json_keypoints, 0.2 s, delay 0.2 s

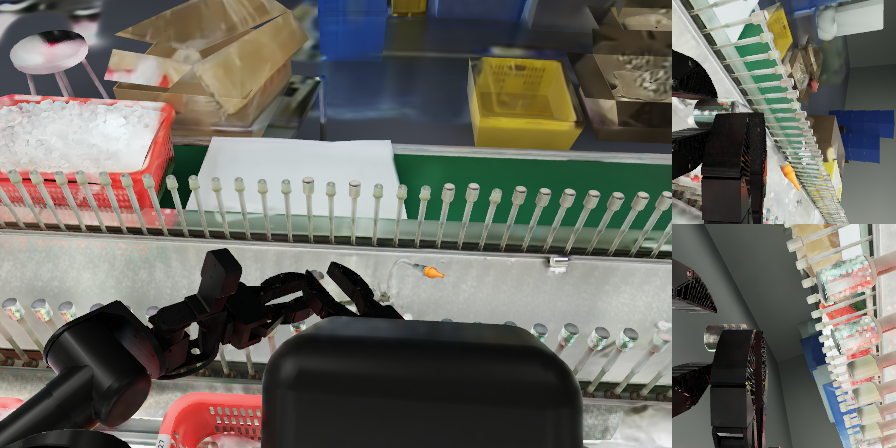R 453 83 377, 77 64 0, -60 72 34, 44. L 447 104 343, 61 -72 -34, -76 -65 0, 25. Camera -48 37 1063, 67 3 -75, 5 -100 0
{"right": {"points": [360.4, 6.4, 377.5, 471.7, 60.2, 366.5, 433.4, 106.2, 388.3]}, "left": {"points": [374.6, 189.9, 383.3, 430.2, 88.9, 342.9, 464.8, 118.2, 342.7]}}

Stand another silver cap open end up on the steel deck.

{"right": {"points": [363.5, 8.1, 378.6, 475.0, 61.8, 367.9, 436.4, 108.1, 389.7]}, "left": {"points": [375.9, 187.7, 390.7, 435.3, 90.0, 350.3, 462.1, 112.7, 350.2]}}
